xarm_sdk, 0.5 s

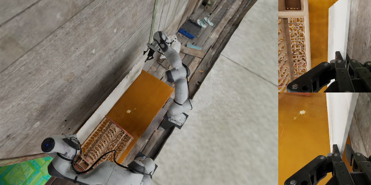R 591 -548 340, 8 82 -56, 99 0 13, 18. L 537 453 536, 16 0 -99, 99 3 16, 7. Camera 119 186 1576, 22 -30 -93, -80 -60 0
right.set_servo_cartesian([591.2, -548.2, 339.5, 167.2, -54.7, 100.4])
right.set_gripper_position(171)
left.set_servo_cartesian([536.9, 452.8, 536.1, 170.7, 0.4, 91.4])
left.set_gripper_position(63)

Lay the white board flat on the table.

right.set_servo_cartesian([584.5, -580.6, 363.6, 165.9, -51.5, 101.0])
right.set_gripper_position(589)
left.set_servo_cartesian([536.4, 455.0, 536.1, 170.7, 0.3, 91.3])
left.set_gripper_position(1)
